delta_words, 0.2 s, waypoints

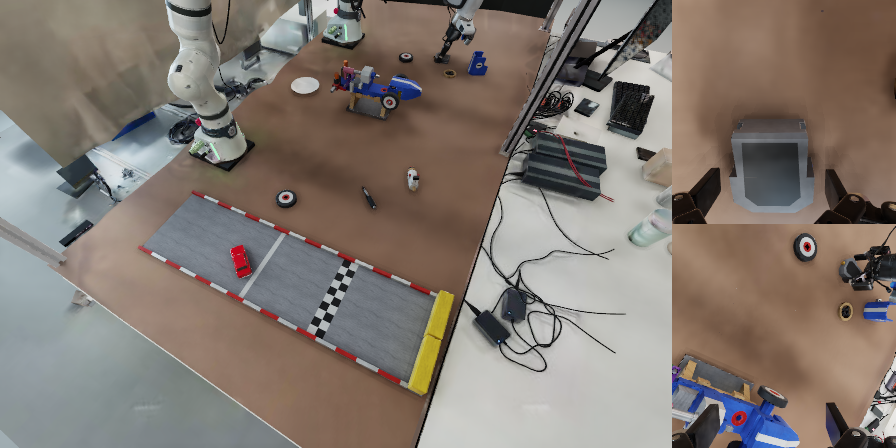R 143 517 1344, 48 88 5, 86 -48 16, 88. L 538 854 1630, -24 96 11, -40 0 -91, 87. Camera 869, -1 83 56, 100 2 0

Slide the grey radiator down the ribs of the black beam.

R close 1 L left 1 tipaway 0 close 39
